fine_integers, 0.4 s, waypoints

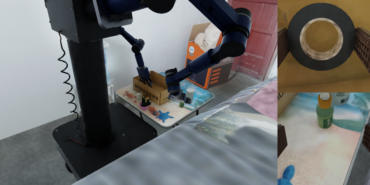R 428 -222 98, 66 34 -67, 45 -89 -1, 73. L 453 107 40, 25 -12 -96, -2 -99 12, 60. Camera -423 -823 786, 55 65 -53, 76 -65 0
42753,-22157,9835,-26347,-6172,-11706,7319,45346,10736,4042,29991,-83,3845,6008

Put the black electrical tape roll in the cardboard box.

42731,-21856,9865,-26314,-6167,-11695,7540,45336,10899,3708,29977,-109,3889,4962
